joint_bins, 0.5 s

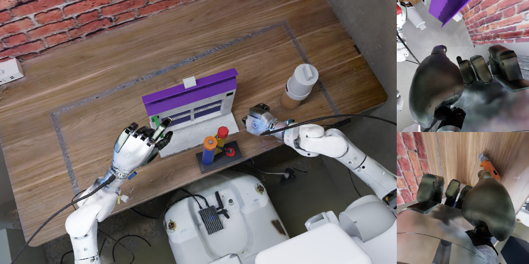R joints -77 -46 3 -138 -83 34 33, 428 -214 98, 29 -22 -93, -69 -72 -4, 31, tips 41 -140 240, 43 -181 240, 32 -140 150, 53 -143 142, 67 -149 120. L joints 70 50 -12 -115 35 -46 25, 414 116 418, 32 -89 -32, 38 -19 91, 36, tips -9 143 239, -8 191 237, 4 149 142, 22 153 132, 41 163 118. Camera 101 162 1357, 28 -12 -95, -39 -92 0

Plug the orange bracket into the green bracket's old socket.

123 132 117 134 105 119 124 90 128 128 128 128 128 128 128 128 128 128 128 128 128 128 128 109 116 144 127 153 117 149 93 128 128 128 128 128 128 128 128 128 128 128 128 128 128 128
